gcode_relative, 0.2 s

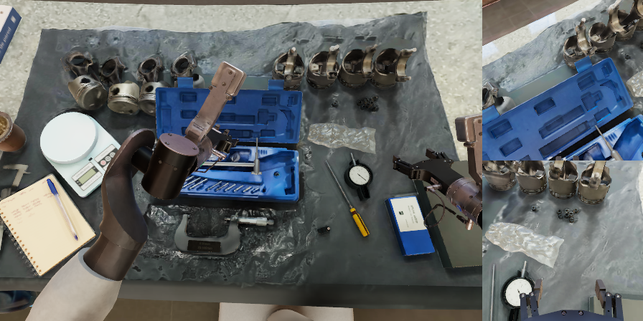R 431 -199 116, 73 18 -66, 25 -97 1, 71. L 452 231 144, 62 -19 -76, -42 -90 -12, 15. Camera 146 163 767, 36 3 -93, 7 -100 0

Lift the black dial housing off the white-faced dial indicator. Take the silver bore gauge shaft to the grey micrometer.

T1 G91 G1 X-4.7 Y15.3 Z-6.3 A0.1 B0.7 C-0.3 S70.6
T2 G91 G1 X-1.1 Y3.2 Z-0.2 A1.9 B1.4 C-1.7 S14.1
